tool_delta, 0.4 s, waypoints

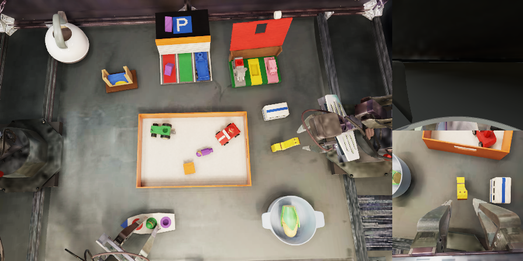R 263 628 119, -49 86 -11, -22 -1 97, 37. L -134 692 -97, 59 27 76, -79 0 61, 31. Camera 725, -2 98 22, 100 2 0

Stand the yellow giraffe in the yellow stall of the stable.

R499501545500499502499 L500500500500500500501
